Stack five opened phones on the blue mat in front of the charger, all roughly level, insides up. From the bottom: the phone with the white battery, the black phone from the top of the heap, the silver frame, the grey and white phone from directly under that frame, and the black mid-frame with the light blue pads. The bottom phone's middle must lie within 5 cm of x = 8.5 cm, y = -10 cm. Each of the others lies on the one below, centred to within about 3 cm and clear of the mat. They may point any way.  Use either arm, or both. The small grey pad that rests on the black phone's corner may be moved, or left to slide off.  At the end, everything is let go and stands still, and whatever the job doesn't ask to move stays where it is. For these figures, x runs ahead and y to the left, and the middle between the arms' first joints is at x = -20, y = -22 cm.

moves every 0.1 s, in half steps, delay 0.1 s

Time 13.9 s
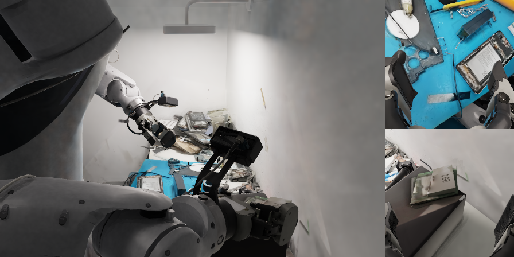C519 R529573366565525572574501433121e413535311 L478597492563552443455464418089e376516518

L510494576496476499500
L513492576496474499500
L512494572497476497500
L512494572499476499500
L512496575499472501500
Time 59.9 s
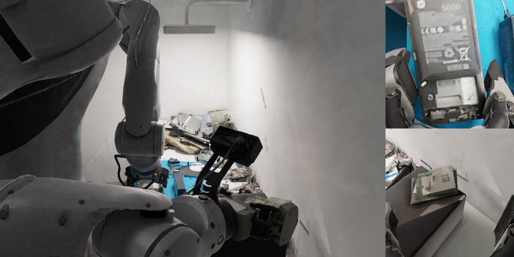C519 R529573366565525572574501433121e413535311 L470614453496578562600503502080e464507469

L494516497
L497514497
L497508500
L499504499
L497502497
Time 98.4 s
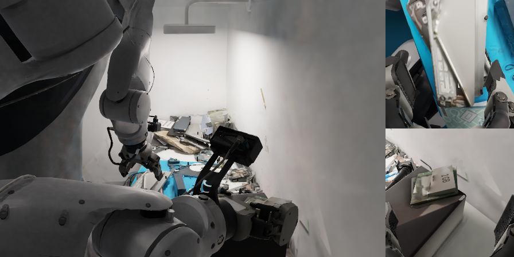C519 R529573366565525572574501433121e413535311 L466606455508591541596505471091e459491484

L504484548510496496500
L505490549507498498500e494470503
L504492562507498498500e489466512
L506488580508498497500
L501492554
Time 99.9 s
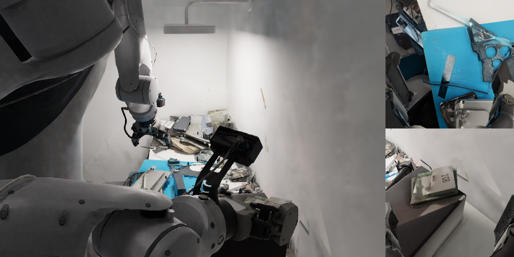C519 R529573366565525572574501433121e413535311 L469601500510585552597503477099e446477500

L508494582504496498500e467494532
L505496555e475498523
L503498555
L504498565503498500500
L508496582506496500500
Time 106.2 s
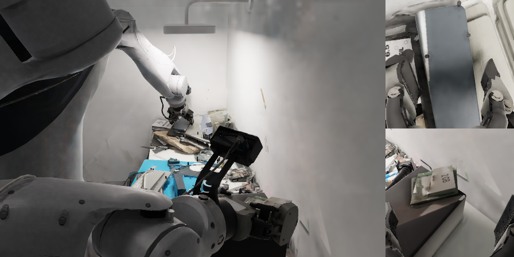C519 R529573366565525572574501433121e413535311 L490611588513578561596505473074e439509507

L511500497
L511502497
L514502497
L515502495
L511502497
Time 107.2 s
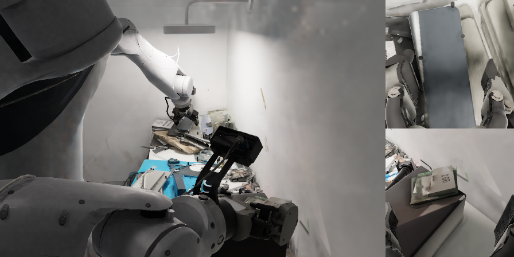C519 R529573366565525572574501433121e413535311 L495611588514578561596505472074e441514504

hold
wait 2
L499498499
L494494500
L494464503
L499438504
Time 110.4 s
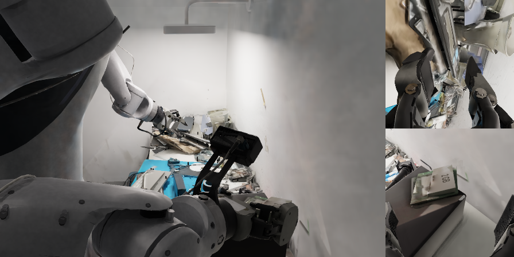C519 R529573366565525572574501433121e413535311 L491600533569555548550417524034e408500523

L507508493500494492500
L508506497501492487500
L508510494501492487500
L507512496501492490500
L508510494500492489500
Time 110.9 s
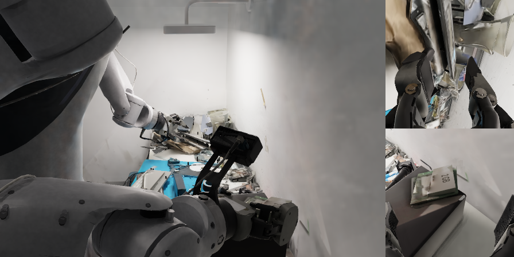C519 R529573366565525572574501433121e413535311 L493602532570548553540412527034e411506522

L506506497501496493500e498524496
L503504497e493514499
hold
hold
hold
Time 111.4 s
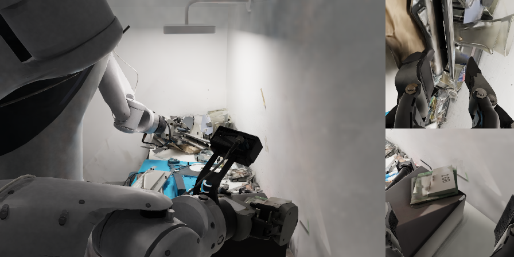C519 R529573366565525572574501433121e413535311 L494603531571546554537411527034e412510521

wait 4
L500502506500498497486
L502504510500498494486
L502504510500498494491
L503504508
L504504507500500494500e482520499
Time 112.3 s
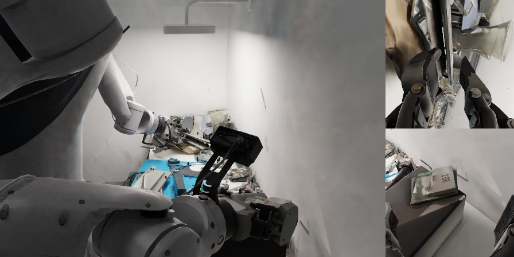C519 R529573366565525572574501433121e413535311 L494604534571543556534410527020e411512520

L503504508500498494500e479524499
L496508513500496494500
L500506511500498494500
L502506510501498496500
L504504507501498496500
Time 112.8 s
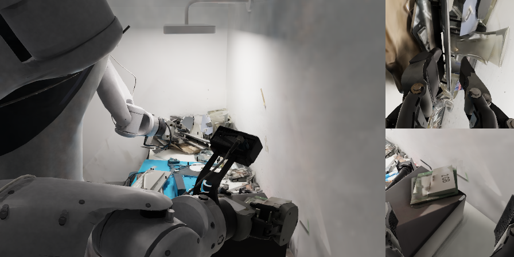C519 R529573366565525572574501433121e413535311 L494605537572539557529408527020e408515520

L509504505e484520496
L510504504e482520496
L506506508
L509506508
L510506504
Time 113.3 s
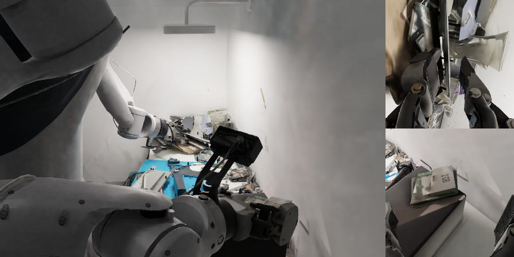C519 R529573366565525572574501433121e413535311 L496606539572538558528408527020e407519519

L511504503
L511506503
L511504505e493514496
L511506503e490516496
L504504504
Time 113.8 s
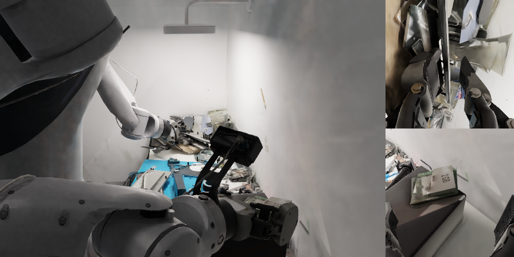C519 R529573366565525572574501433121e413535311 L499607540572538558528408527020e407520518

L507502504
L511502505
L513502504
L507502501
L503500497
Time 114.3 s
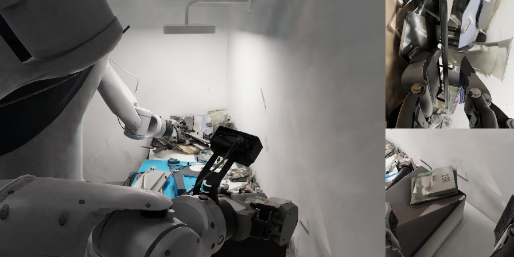C519 R529573366565525572574501433121e413535311 L500608542572538558527408527020e407521518

L501500496
L501500496
hold
L501500499500500500480
L501500499500500500480
L501500499500500500491
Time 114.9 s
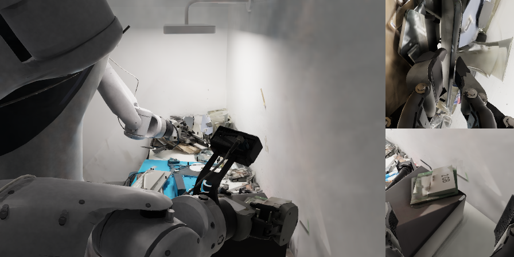C519 R529573366565525572574501433121e413535311 L500608542572539558528408527007e407522518

L503498500499500499493
L503498500499500499494
L503498500500500497494
L503492500
L504486498
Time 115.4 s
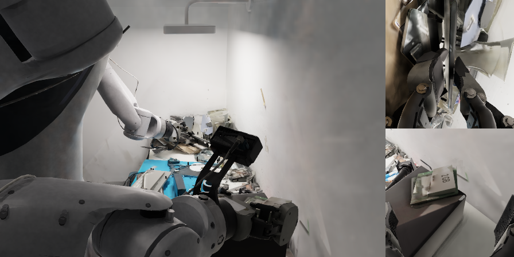C519 R529573366565525572574501433121e413535311 L500608541572539557528408527006e407522518

L501474496507500496494
L498466496515500490495
L490462490519500483495
L483464483519500483495e480520495
L487484485511502491495e479518496
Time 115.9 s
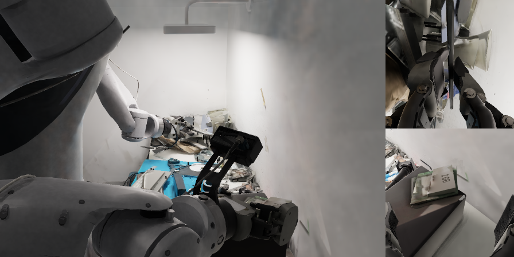C519 R529573366565525572574501433121e413535311 L499600539576523561518403515005e407522518

L491498497
hold
hold
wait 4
L484498476499508499495
L468496450500516497495
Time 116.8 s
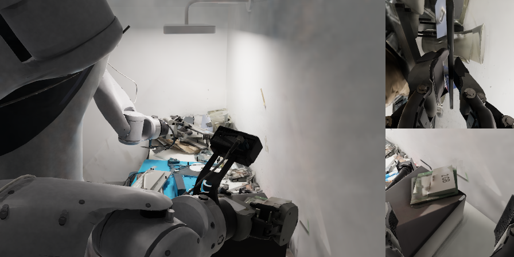C519 R529573366565525572574501433121e413535311 L497598537577521560516402513005e402524517

L458500437500518500495
L460502434499516501495e448506500
L462498433500516500495e442510497
L459500436499516499495
L462500436500516500495
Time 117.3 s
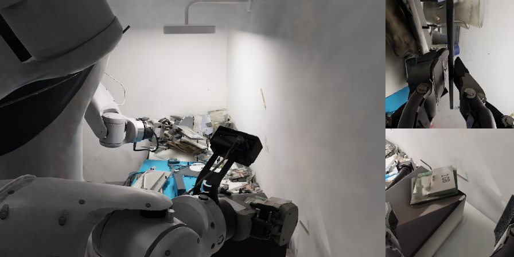C519 R529573366565525572574501433121e413535311 L488597521586519547516402510005e392524518

L465500433500516500495
L465502433497516500495e462508494
L465502433497514500495e459510491
L465502436500514500495
L467502433500516500495
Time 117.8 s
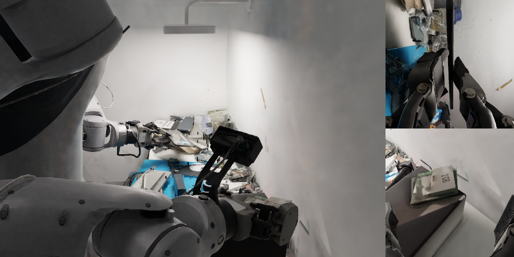C519 R529573366565525572574501433121e413535311 L480596506592518536516402508005e385524517

L467504433499516501495
L467504430499516501495
L467504430500516500495e470512488
L466506431499516499495e469514487
L466506431497516500495
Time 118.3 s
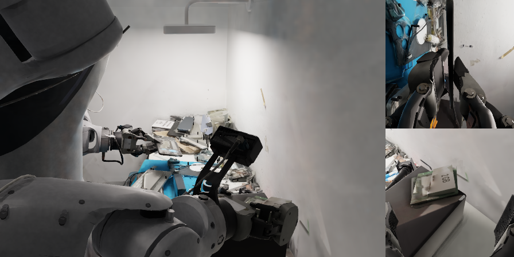C519 R529573366565525572574501433121e413535311 L472596487596516521516401505005e380526515

L469504431499516499495
L469506431500518500495
L469510429499520501495
L470510427497520500495
L472514429499522499495e486516486
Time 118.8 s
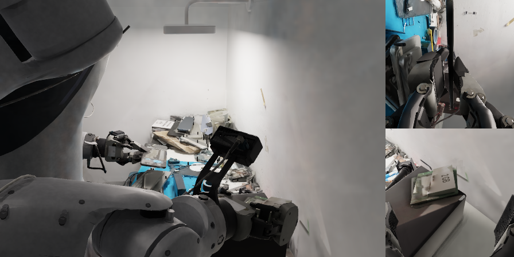C519 R529573366565525572574501433121e413535311 L465597472599515507515401503005e377528513

L475518437499524499495e486514486
L479516452499520499495
L488510466499512499495
L489516473499514499495
L490520476499520499495
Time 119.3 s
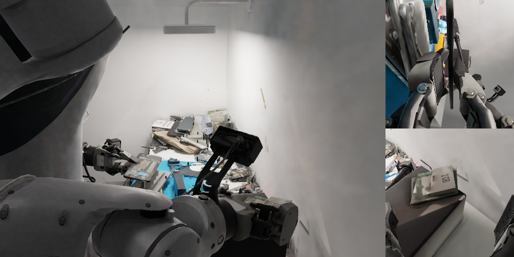C519 R529573366565525572574501433121e413535311 L460600459598513488513401502005e376531511

L494520483500518500495
L498514487500514500495
L497510489500510500495
L500512494e493508493
L500514497e491512489
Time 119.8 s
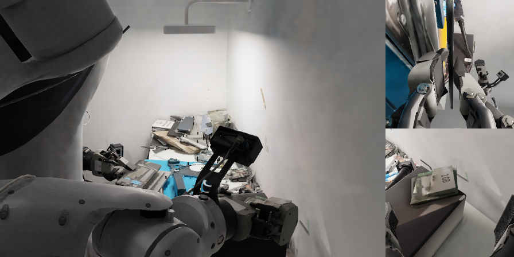C519 R529573366565525572574501433121e413535311 L459604456597513477513401500005e377532511

L500514500
L500514497
L501510496
L501504499
hold
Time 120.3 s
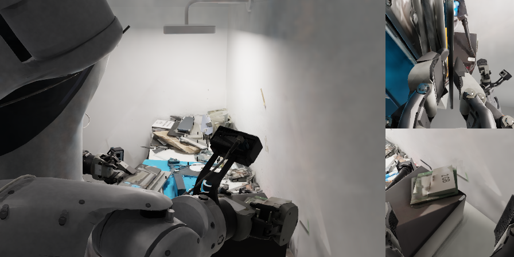C519 R529573366565525572574501433121e413535311 L459606456597513477513401500005e376534510

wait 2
L501504499498500493495
L501508499497500489495
L500514497497500489495
L499514499497500489495
L500510497498500493495
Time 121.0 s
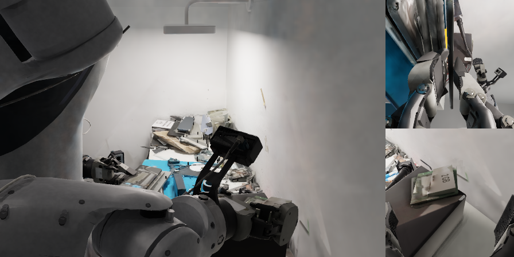C519 R529573366565525572574501433121e413535311 L459608456597503477504400503005e378538507

L500506497
hold
hold
hold
L499500499500500500514
L499500499500500500508
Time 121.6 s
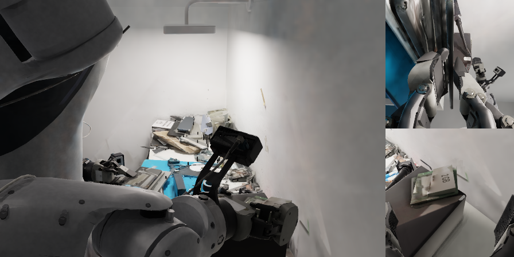C519 R529573366565525572574501433121e413535311 L459608456597503478503400503007e378539506

L497500500500500500513
L499500501500500500506
L494500503500500500505
L489500503
L480502506
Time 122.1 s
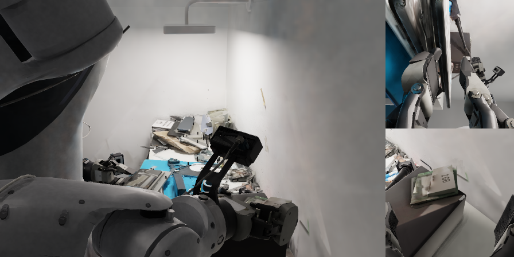C519 R529573366565525572574501433121e413535311 L458608456597502477503400503020e376539505

L476502508
L471502511
L465502511
L461492512500498506500
L459482514502498510500
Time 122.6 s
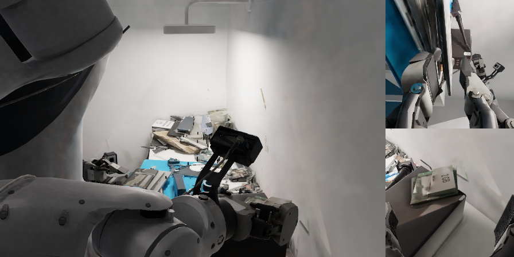C519 R529573366565525572574501433121e413535311 L451608457597504478505400503020e368536504

L471466511503500511500
L479452505502500510500
L489468500
L496488502
hold
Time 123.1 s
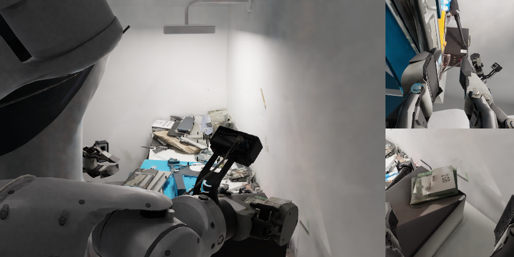C519 R529573366565525572574501433121e413535311 L446600459597510478510401501020e363527508

hold
hold
hold
hold
hold
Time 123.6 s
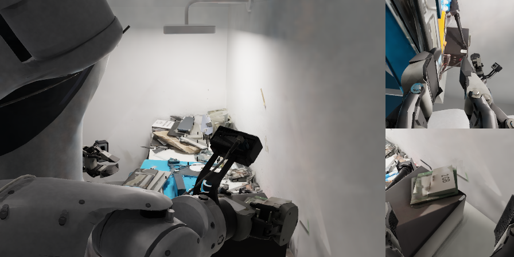C519 R529573366565525572574501433121e413535311 L446600459597510478511401501020e363527508

hold
hold
hold
hold
hold
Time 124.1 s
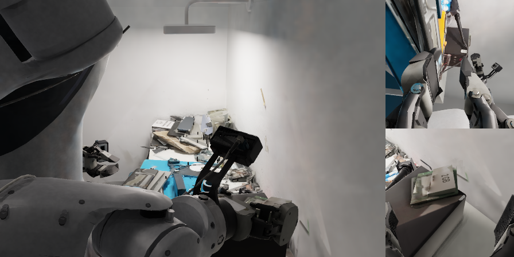C519 R529573366565525572574501433121e413535311 L446600459597510478511401501020e363527508

hold
hold
hold
hold
hold
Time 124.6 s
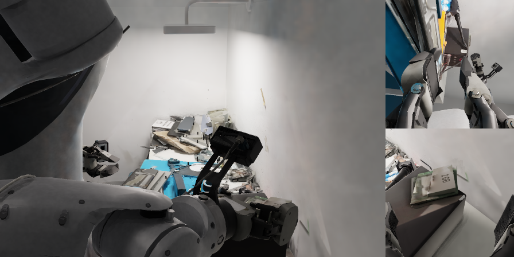C519 R529573366565525572574501433121e413535311 L446600459597510478511401501020e363527508

done
